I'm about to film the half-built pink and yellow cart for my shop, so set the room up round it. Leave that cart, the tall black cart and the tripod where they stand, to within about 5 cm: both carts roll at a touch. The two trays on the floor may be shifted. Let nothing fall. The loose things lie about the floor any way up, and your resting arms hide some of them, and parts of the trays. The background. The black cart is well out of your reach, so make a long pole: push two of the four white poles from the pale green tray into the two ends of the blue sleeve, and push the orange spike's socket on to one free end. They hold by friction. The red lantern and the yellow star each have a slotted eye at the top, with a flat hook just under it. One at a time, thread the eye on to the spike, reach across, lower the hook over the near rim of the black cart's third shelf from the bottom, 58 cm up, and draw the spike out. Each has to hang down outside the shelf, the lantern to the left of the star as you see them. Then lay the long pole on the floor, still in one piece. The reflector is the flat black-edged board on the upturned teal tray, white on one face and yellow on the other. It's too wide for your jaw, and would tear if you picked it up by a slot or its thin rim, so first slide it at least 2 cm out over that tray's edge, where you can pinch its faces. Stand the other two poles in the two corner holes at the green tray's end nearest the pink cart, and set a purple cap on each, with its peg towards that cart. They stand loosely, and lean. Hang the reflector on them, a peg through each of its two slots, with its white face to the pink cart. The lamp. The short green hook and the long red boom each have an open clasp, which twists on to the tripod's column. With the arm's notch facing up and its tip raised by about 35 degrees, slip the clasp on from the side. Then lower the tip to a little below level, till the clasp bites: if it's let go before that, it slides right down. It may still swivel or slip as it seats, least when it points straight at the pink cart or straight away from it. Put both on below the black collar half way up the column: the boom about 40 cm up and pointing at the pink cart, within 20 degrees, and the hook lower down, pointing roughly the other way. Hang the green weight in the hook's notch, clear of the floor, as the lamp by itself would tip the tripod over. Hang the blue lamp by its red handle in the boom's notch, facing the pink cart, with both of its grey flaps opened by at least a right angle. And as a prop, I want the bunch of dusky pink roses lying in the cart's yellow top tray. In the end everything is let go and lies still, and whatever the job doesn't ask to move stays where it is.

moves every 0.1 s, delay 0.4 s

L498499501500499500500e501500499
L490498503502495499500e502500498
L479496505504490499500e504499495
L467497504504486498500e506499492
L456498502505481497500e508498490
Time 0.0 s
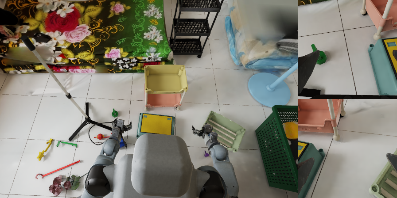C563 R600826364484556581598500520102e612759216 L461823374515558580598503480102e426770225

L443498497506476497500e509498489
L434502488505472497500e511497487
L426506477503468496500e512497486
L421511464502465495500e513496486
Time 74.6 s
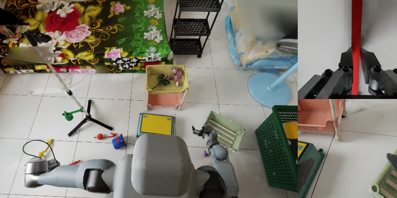C563 R600826364484556581598500520102e612759216 L330883290495600499538501407012e378731269

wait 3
R486498495500499503460 L500485500
R472496489499498506460 L501471500
R468495487499498507460 L500468501
R467495487499498507465 L511472502500501498490
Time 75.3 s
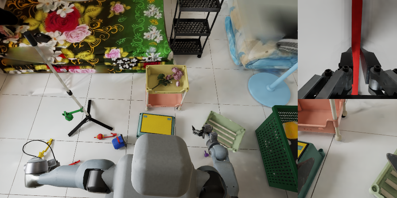C563 R600826364484556581598500520102e611759216 L330883290495600499538501407012e377728269

R465495487499497508477 L520473503501501497490
R467496487499497507487 L518474504
R469496487499498506500 L523478504501500496490
R465495486499498507500 L530480505501500495490
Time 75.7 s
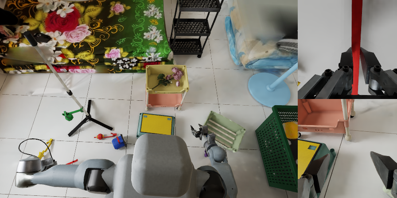C563 R590824360478555580597508522051e609759213 L330871291496600499538501407012e374717269

R468495487499498507500 L528483504501500496490
R468495487499498507500 L529484505501500496490
R466495487499498508500 L532485505501500495490
R467496487499498507500e498496493 L529486505501501495490
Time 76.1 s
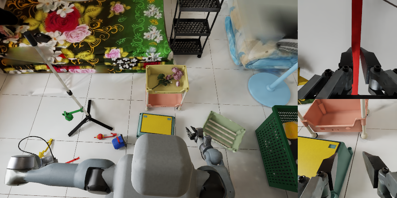C563 R575822354469553579595518525038e606758209 L339860294500600502538502408012e372703271

R468495487499498507500e499495494 L530488505502501495490
R466495486499497507500 L533488507502500495490
R469495488500497507500 L532490506501500495490
R468495487500498507500 L532491507502500495490
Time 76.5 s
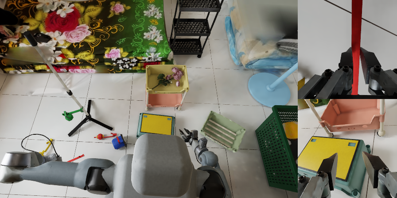C563 R564820350463551577593527527038e604758206 L349855297505600503538501407012e372696272

R466495486499498507500 L533490509502500495490
R467495487499498507500 L531491508502500496490
R468494488499498507500 L532492509502500495490
R466494486499498508500 L535491510502500495490
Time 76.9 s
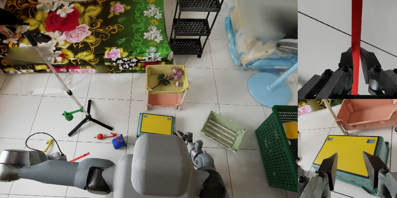C563 R552819345456548576589535530038e602757204 L360851300512599506538501407012e372690273

R468494487499497507500 L532492510502500495490
R468495487499497507500 L533492511503500495490
R466494487499498508500 L534492511503500495490
R468495487499498508500 L532492510502500495490
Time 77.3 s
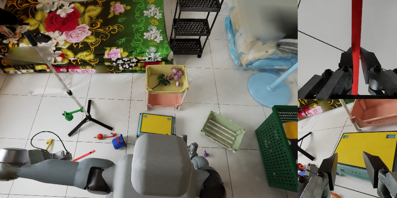C563 R538816340448544574584545532038e598757201 L374847303519598508538501407012e373686273

R482497493500499504500 L532493511502500495490
R495499498 L534492512503500495490
L532493511503500495490
L532493510502500495490
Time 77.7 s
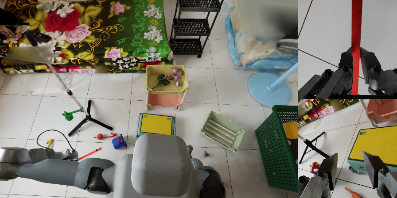C563 R527814335443540572578552534038e596757200 L385845306524596511538501407012e373684274

L534493511503500495490
L533493511503500495490
L533494510502500495490
L535494512502500495490
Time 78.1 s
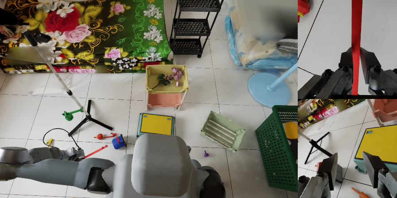C563 R525814335442539572578553534038e595757200 L397842310530594513538501407012e373684273

L534494511503500495490
L534493511503500494490
L535493510502500494490
L532494510502500495490
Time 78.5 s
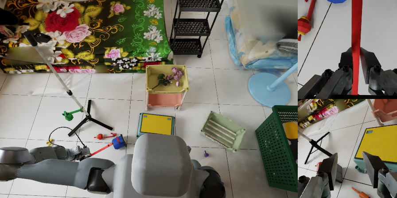C563 R525814335442539572578553534038e595757200 L409840313536592516538502407012e373685273

L533494510503500495490
L536494512503500495490
L534494510502501495490
L534493511503501494490
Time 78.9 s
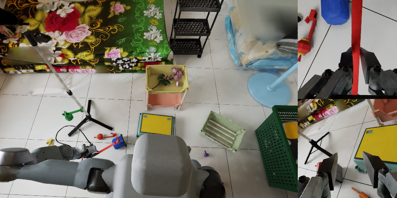C563 R525814335442539572578553534038e595757200 L422838317542589519538502407012e373687273

L535493511503500494490
L532494510502500495490
L533494511502500495490
L535494512503500495490
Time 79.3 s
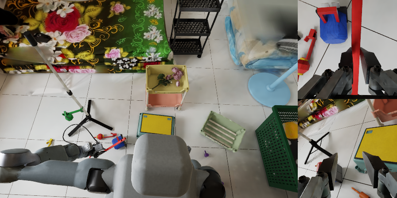C563 R525814335442539572578553534038e595757200 L434836321548585521538502407012e372691272

L534494510503500495490
L533494510503500495490
L535494511503500494490
L533494511502500495490
